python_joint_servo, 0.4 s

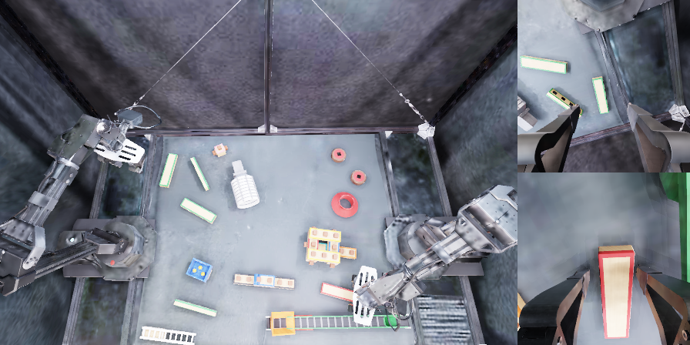R joints 34 -1 48 0 43 -129, -148 -256 12, 1 -1 -100, -97 26 -1, 46. L joints 69 -29 27 0 91 -2, 189 402 236, 0 0 -100, 34 94 0, 56. Camera -188 18 1056, 40 2 -92, 0 -100 -2
right.servo_j([0.602, -0.026, 0.838, -0.005, 0.756, -2.257])
right.gripper.move(0.046)
left.servo_j([1.206, -0.501, 0.473, 0.006, 1.591, -0.027])
left.gripper.move(0.056)

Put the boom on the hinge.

right.servo_j([0.593, -0.022, 0.828, -0.003, 0.750, -2.268])
right.gripper.move(0.042)
